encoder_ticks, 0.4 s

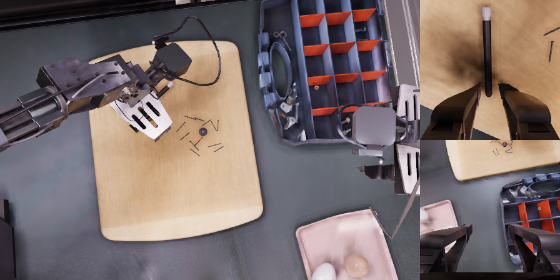R joints -22 -33 51 9 47 -16, 81 -222 154, 5 44 -90, 98 -17 -3, 54. L joints 31 21 14 1 57 -7, 209 132 31, -4 6 -100, -82 -57 0, 20. Camera 14 24 888, 15 -2 -99, -14 -99 0
1794,1674,2629,2146,2585,1863,54,2403,2287,2208,2061,2699,1966,20

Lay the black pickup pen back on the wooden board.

1809,1825,2535,2228,2497,1763,54,2402,2263,2203,2062,2724,1965,22
